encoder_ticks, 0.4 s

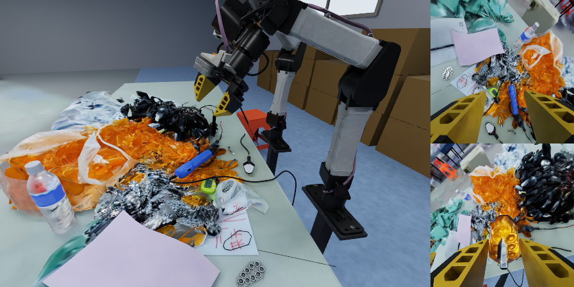R joints 29 84 119 -83 20 50, 299 -128 407, 72 1 -70, -32 -88 -35, 47. L joints -16 93 115 -74 -17 -55, 377 175 351, 64 13 -76, 58 -73 36, 60. Camera 421 641 503, -11 -87 -49, -99 13 -1
2377,3003,3402,1104,2272,2612,47,1867,3105,3351,1201,1850,1418,60

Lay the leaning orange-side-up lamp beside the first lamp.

2414,3022,3424,1175,2311,2814,36,1785,3064,3365,1247,1839,1225,59
